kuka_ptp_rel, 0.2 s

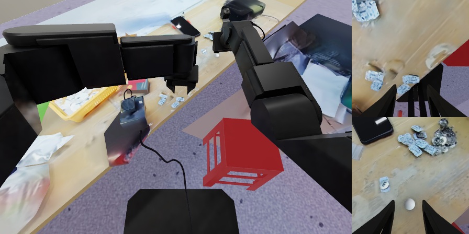R joints -50 1 10 -42 -9 3 54, 807 -158 44, 61 10 -79, 15 -99 0, 40. L joints 69 -9 -92 81 89 67 -69, 572 8 44, -1 0 -100, -8 -100 0, 44. Torso joints 80. Base. Camera 219 24 479, 49 0 -87, 0 -100 0

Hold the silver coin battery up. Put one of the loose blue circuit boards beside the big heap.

R: PTP_REL {A1 -0.06, A2 0.00, A3 0.00, A4 0.00, A5 0.03, A6 -0.02, A7 0.00}
R: GRIP(39.6)
L: PTP_REL {A1 -0.28, A2 0.40, A3 -0.17, A4 -0.31, A5 0.00, A6 -0.19, A7 0.02}
L: GRIP(45.4)
